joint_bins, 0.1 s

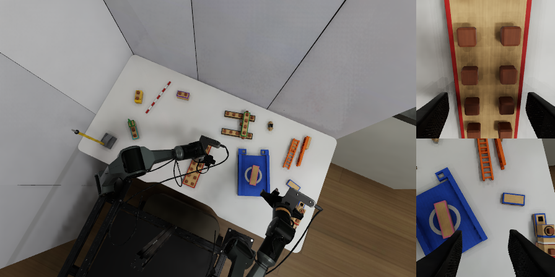R joints -14 58 -44 2 46 -6, 259 -359 235, 54 -8 -84, -13 -99 1, 45. L joints -48 125 -82 2 50 -50, 280 11 25, 0 0 -100, 2 -100 0, 77. Camera 153 -96 1151, 20 10 -97, 42 -91 0

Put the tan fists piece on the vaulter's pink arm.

129 142 126 119 108 132 116 128 124 125 128 135 128 199
